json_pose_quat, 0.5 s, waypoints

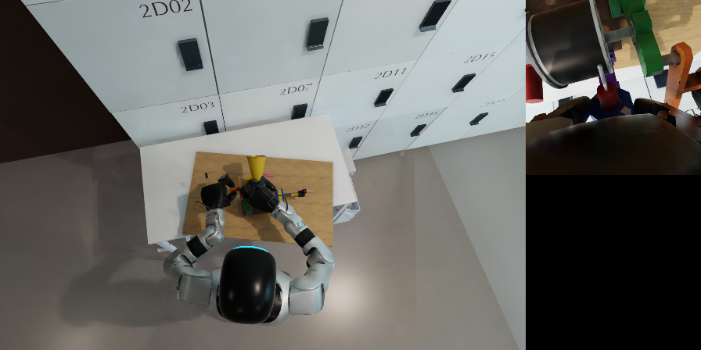R 365 17 120, 77 19 -60, -7 97 22, 41, tips -28 59 137, -29 108 128, -55 42 57. L 338 101 116, 47 -58 -66, 87 20 45, 14, tips 24 71 127, 29 94 125, 56 43 50. Camera -14 -21 1181, 36 2 -93, 8 -100 1
{"right": {"position": [0.365, 0.017, 0.120], "rotation": [0.430, 0.017, 0.896, 0.112], "gripper": 0.041, "thumb": [-0.028, 0.059, 0.137], "index": [-0.029, 0.108, 0.128], "middle": [-0.055, 0.042, 0.057]}, "left": {"position": [0.338, 0.101, 0.116], "rotation": [0.409, 0.631, 0.658, -0.050], "gripper": 0.014, "thumb": [0.024, 0.071, 0.127], "index": [0.029, 0.094, 0.125], "middle": [0.056, 0.043, 0.050]}}

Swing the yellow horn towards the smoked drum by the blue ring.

{"right": {"rotation": [0.428, 0.015, 0.896, 0.113], "gripper": 0.000}, "left": {"position": [0.339, 0.097, 0.116], "rotation": [0.408, 0.635, 0.653, -0.051], "gripper": 0.000}}
